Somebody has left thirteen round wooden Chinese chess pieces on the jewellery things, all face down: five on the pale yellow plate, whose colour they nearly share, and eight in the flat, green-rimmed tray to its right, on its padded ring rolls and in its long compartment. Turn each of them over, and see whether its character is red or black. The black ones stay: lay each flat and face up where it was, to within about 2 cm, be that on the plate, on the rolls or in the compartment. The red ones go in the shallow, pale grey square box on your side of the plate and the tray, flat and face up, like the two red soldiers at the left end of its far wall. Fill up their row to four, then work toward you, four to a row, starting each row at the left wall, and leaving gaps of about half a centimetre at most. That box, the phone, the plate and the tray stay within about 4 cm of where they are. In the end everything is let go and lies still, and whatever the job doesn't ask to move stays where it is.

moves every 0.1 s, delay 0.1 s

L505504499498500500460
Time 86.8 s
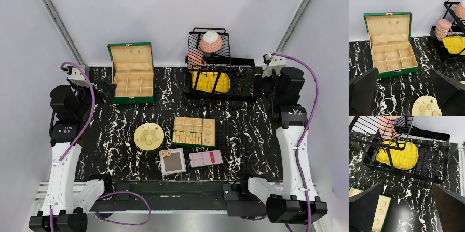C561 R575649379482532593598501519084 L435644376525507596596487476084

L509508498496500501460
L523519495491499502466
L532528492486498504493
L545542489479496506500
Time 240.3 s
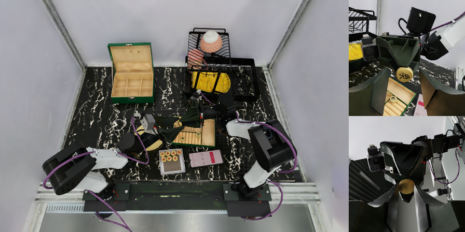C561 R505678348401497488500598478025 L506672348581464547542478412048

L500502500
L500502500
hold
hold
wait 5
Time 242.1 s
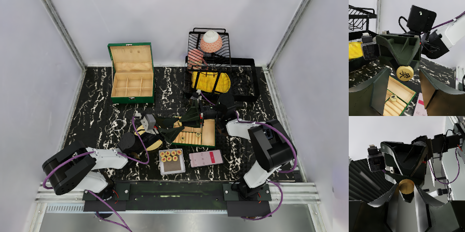C561 R505678348401497488500597478025 L506673348581466548542478412048

L498498498
L498499498
L498499498
L498499498
L498500499
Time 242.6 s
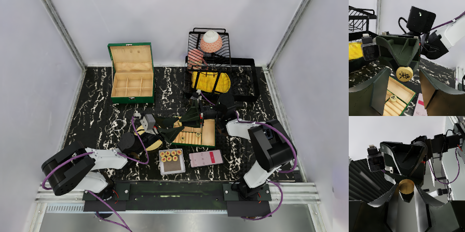C561 R505678348401497488500597478025 L505672348581465547542478412048

hold
hold
hold
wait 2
L500500500500500500468
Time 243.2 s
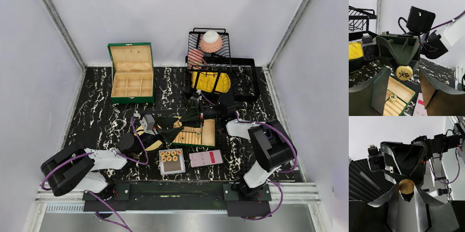C561 R505678348401497488500597478025 L505672347581465547542478412048

L500500500500500500468
L500500500500500500477
L500500500500500500492
L500500500500500500492
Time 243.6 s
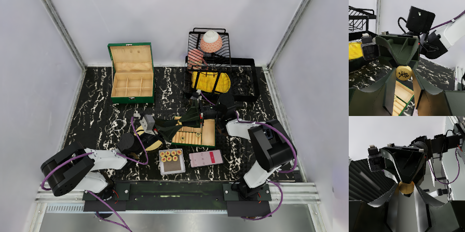C561 R505678348401497488500597478025 L505672347581465547542478412025

L500500500500500500492
R500500500500500500521
R500500500500500500521
R500500500500500500517
hold
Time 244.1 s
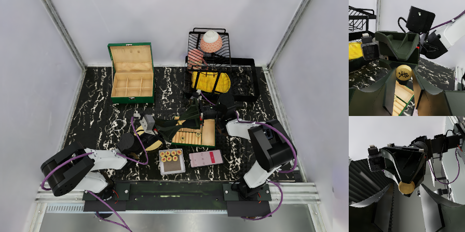C561 R505678348401497488500597478044 L505672347581465547542478412025

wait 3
R508501504 L498500499
R515501507 L496500498
R525501512501500500500 L492499496
R531501515502500500500 L490498495
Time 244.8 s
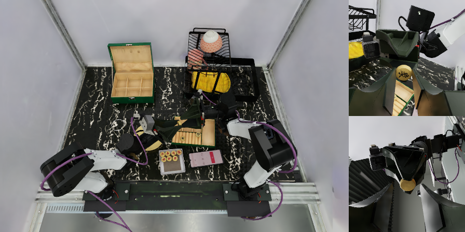C561 R507678349401497489500597478044 L504673347581465547542478412025

R523494509510503499500 L491498497
R512485502517505499500 L494499499
R499469494532511498500 L497502502
R493454490545517498500 L498504503
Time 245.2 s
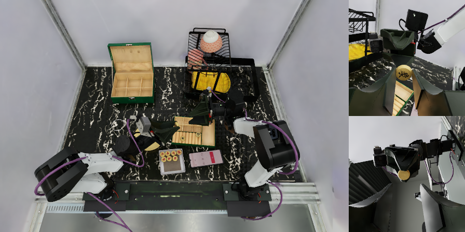C561 R515678353400499494500599483044 L502671345581464546541478411025

R488446491555524497500 L498504503
R486444494559528497500 L498503503
R485447499559531496500 L498502504
R487447504560534496500 L499502503
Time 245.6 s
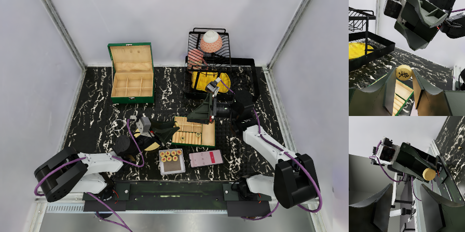C561 R511661345401496513502591541044 L502672345581465547542478412025

R488444507561536497500 L500501502
R491440508562537497500
R494441510558536498500 L506505504498501505490
R498442511553534499500 L511510507496502509490
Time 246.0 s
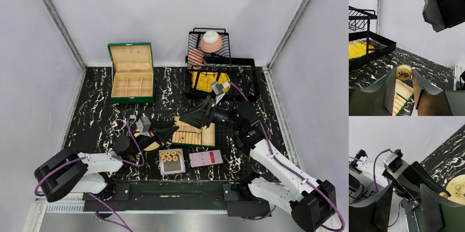C561 R505647341406484532519555582044 L502672346581466547542478412025

R503451514542529500500 L527523518492503522490
R506457514533524502500 L540529527490504532490
R509460512523518504500 L554542536487506545490
R509462508517512506500 L560565539483507556490
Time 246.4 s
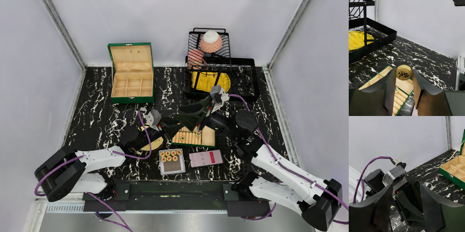C561 R503643343412478542536528589044 L510674351587482547543479412024

R508465504512508506500 L561586538479509564490
R507467500509505507500 L556596532477509568490
R501471494507500506500 L553603520475513571490
R502471495506500506500 L548595518476513569490
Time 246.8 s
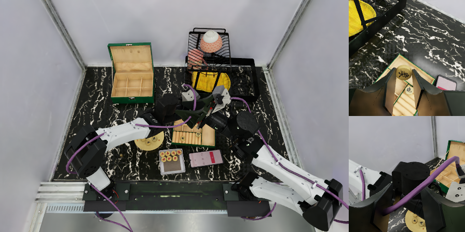C561 R505640345416474547543521588045 L535692370583539539547487413024

R500500500500500500500 L500500500500500500490
R500500500500500500500 L500500500500500500490
L495494497503500494490
L506485504504500495490
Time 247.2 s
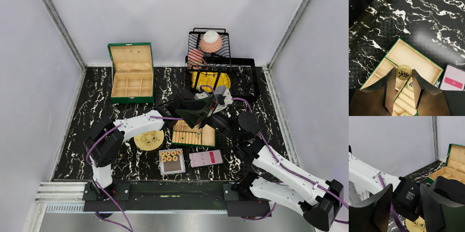C561 R505639345416473547543521588045 L534701370578550536549487414024

L509482506504500494490
L508483506504500495490
L508483505504500495490
L508483505504500495490
L507484505504500495490
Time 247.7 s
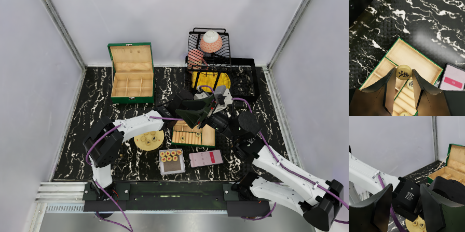C561 R505639345416473547543521588045 L535701370579549537549487414024

L506486504503500496490
L505489503503500497490
L503492502
L501497500
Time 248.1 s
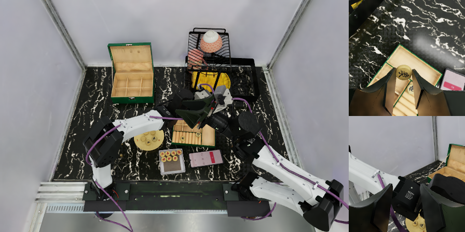C561 R505639345416473547543521588045 L536697371581545538548487413024

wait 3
R500494500 L501502499499501502490
R500488500 L502504500499501504490
R500478500 L505510501497502509490
R500466500 L507521500495503515490
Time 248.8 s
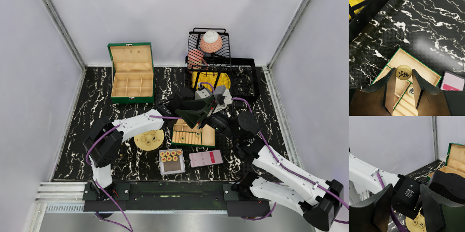C561 R505638345416474547543521588045 L538693372581543539548488413024

R500464500 L508537500492504523490
R500470500 L506554498489505529490
R499486501 L503563494488506533490
R499495501 L500565490487506535490
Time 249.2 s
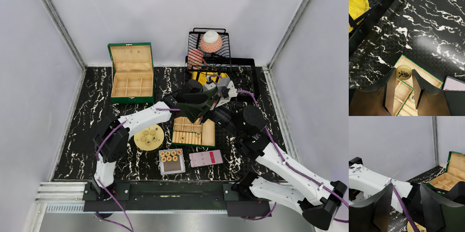C561 R506628344416471547542520588045 L544695377576554535547491412024

L497562489487506535490
R499497501 L496558489488506534490
R500495501 L492556487488506532490
R500494500 L487556485489505529490
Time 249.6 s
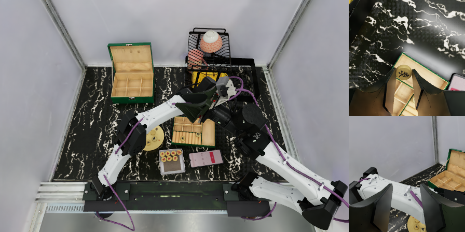C561 R505629345416473547543521588045 L550704379564571529545495411024

R500494500 L482557482490504525490
R501495500 L480556482491503520490
R500497500 L482550484493503516490
L487543487495503511490
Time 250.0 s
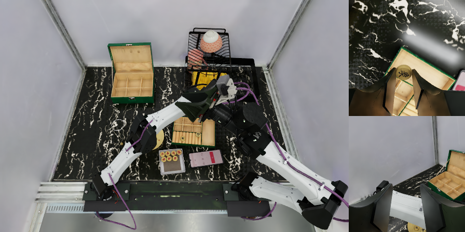C561 R505628345416473547543521588045 L549712378555580524544497410024

L488540488495503510490
L490536489496503509490
L494524491497503507490
L495522492498502506490
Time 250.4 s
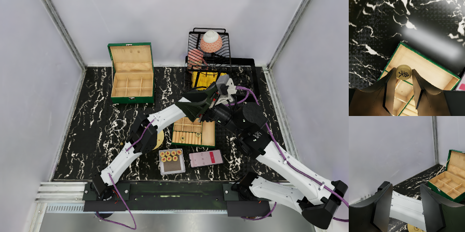C561 R505628345416473547543521588045 L548717377552582522544496410024

L494522492498502507490
L494522492498502507490
L494521492497502506490
L494521492497502506490
L494517494497501505490
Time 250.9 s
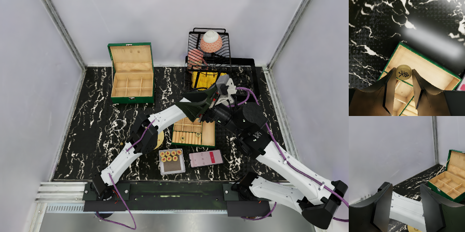C561 R505628345416473547543521588044 L547720376550584521543497410024

L495510496498500503490
L497503498
L499497500
L500494501
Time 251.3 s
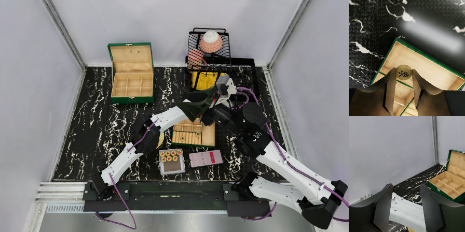C561 R505628345416473547543521588044 L546724375547586519542497409024

L501493501
L501493501
L501493501
L501493501
L501494501
L501494501
L501494501
L501498501
L502502502
L502509502
L503515503
L503517503
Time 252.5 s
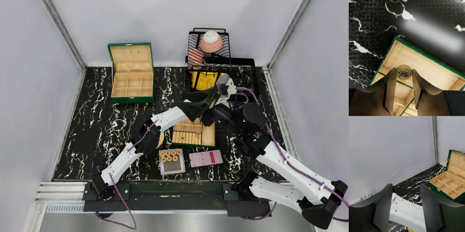C561 R505628345416473547543521588044 L545727374546587518542497410024

L504514503502500497490
L505509504502500497490
L506504505502500497490
L506498505502500496490
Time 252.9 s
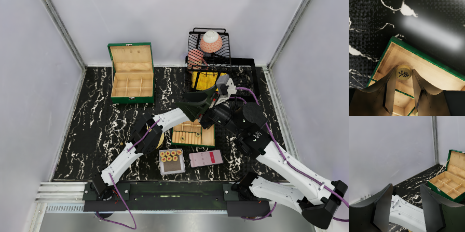C561 R505628345416473547543521588044 L545732374546587518542496410024

L505498504502500497490
L504499504502500497490
L503498503
L503498503501500498514
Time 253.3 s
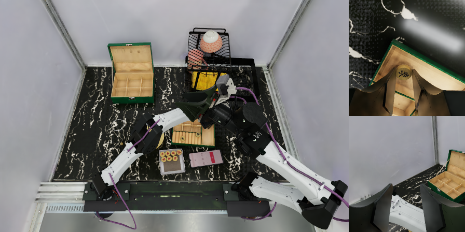C561 R505628345416473547543521588044 L546732374547586519542497409024

L502498503501500499508
L502498502501500499506
L502498501
L502498501
